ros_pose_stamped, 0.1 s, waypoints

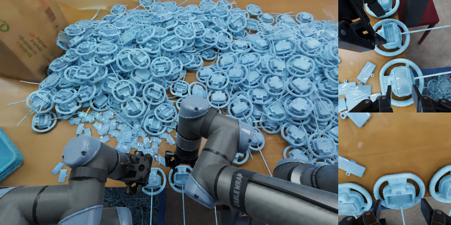R 181 -53 54, -40 4 -91, -11 -99 0, 67. L 161 82 71, -7 -37 -93, -99 16 1, 37. Camera 78 -1 750, 45 0 -89, 0 -100 0
right_pose: {position: {x: 0.1806, y: -0.0529, z: 0.0536}, orientation: {x: -0.977, y: 0.055, z: 0.207, w: 0.010}}
right_gripper: {position: 0.0670}
left_pose: {position: {x: 0.1609, y: 0.0818, z: 0.0714}, orientation: {x: 0.635, y: -0.748, z: 0.122, w: 0.148}}
left_gripper: {position: 0.0371}

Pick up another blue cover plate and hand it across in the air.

right_pose: {position: {x: 0.1856, y: -0.0566, z: 0.0566}, orientation: {x: -0.976, y: 0.102, z: 0.194, w: 0.021}}
right_gripper: {position: 0.0667}
left_pose: {position: {x: 0.1650, y: 0.1017, z: 0.0881}, orientation: {x: 0.599, y: -0.775, z: 0.125, w: 0.161}}
